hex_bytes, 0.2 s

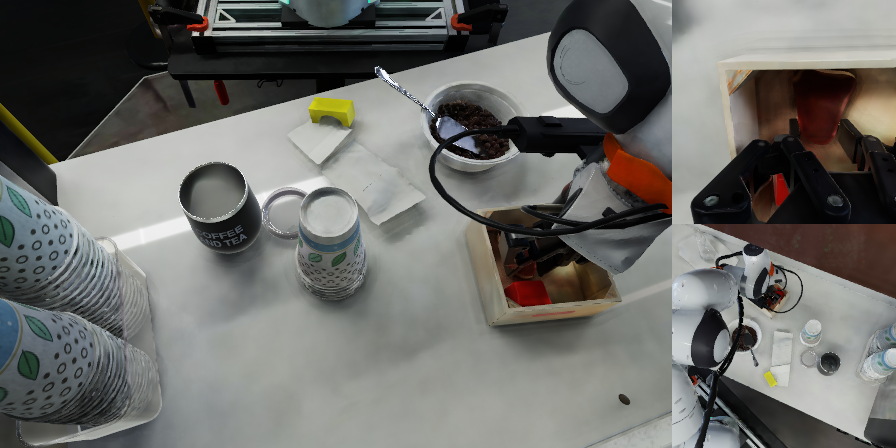R 234 514 203, -13 99 -1, 99 13 5, 36. Camera 532, -1 89 46, 100 2 0

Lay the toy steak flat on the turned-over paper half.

7EC800773800800800CB9
